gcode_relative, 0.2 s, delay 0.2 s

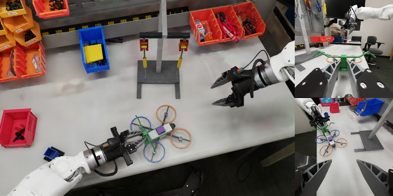R 434 -240 170, 17 65 -74, 96 -29 -3, 64. L 372 37 83, 24 -97 -8, -97 -24 0, 13. Camera 85 87 916, 46 -10 -88, -22 -98 0

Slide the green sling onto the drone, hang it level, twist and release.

T1 G91 G1 X0.8 Y-4.1 Z0.2 A-1.9 B-0.5 C-0.5 S64.9
T2 G91 G1 X0.2 Y0.0 Z0.3 A0.0 B0.0 C0.0 S0.0
